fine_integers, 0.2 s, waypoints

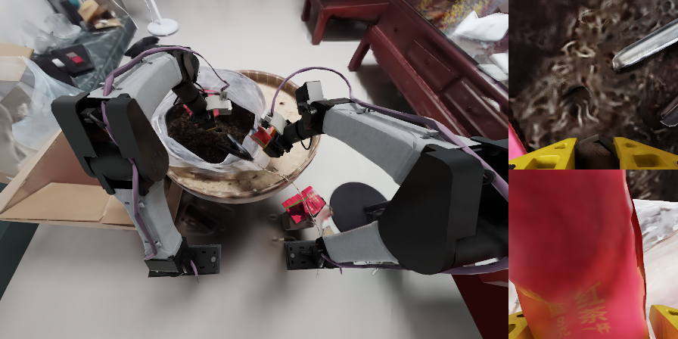R 353 -67 540, 22 59 -78, 90 -43 -6, 57. L 451 138 535, 11 -25 -96, -98 -16 -7, 20. Camera 49 8 981, 42 -4 -91, -4 -100 2
35325,-6665,53971,-22408,-13814,-7389,5676,45137,13806,53472,22791,-19487,3743,1980

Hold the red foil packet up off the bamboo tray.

36449,-3805,56691,-19358,-14015,-10521,5150,43374,12470,59567,20892,-20223,6231,1394
